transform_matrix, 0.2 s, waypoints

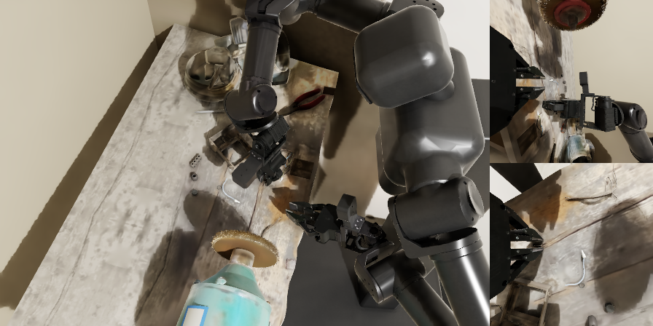R 309 -48 13, 1 0 -100, 83 -56 0, 13. L 236 81 78, 89 -41 -21, -42 -91 -1, 16. Camera 309 636 1149, 5 -54 -84, -100 -8 0
right matrix: 0.556 0.831 0.005 0.309 0.831 -0.556 0.001 -0.048 0.003 0.004 -1.000 0.013; gripper: 0.013
left matrix: 0.186 -0.425 0.886 0.236 -0.094 -0.905 -0.414 0.081 0.978 -0.006 -0.209 0.078; gripper: 0.016

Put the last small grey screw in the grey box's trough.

left matrix: 0.187 -0.426 0.885 0.236 -0.094 -0.905 -0.415 0.081 0.978 -0.006 -0.209 0.078
